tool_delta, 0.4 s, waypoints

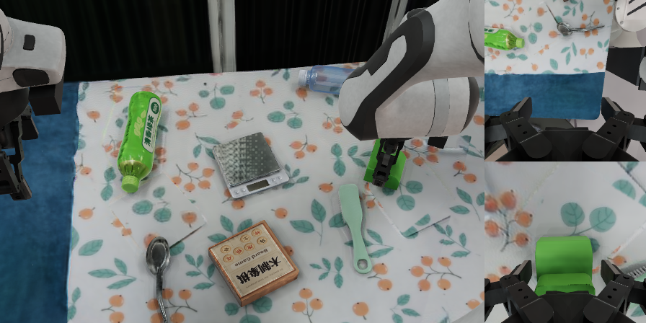R 260 829 630, 0 100 -1, -39 -1 -92, 85. L -265 556 424, 0 100 1, 13 1 -99, 85. Camera 858, 0 79 61, 100 0 0

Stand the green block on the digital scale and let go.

R501497498501500498460
